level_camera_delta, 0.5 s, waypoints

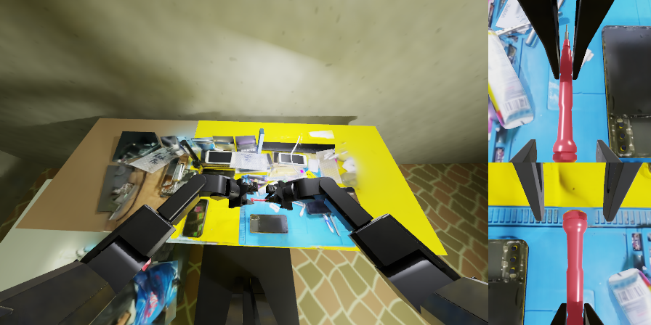R 102 593 166, -66 75 1, 2 0 100, 10. L 32 576 166, 70 71 -2, -2 -1 -100, 36. Base. Camera 677, 0 87 50, 100 -1 0

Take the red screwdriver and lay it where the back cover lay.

R500500500500500500493 L519521501499500500501 B500500500
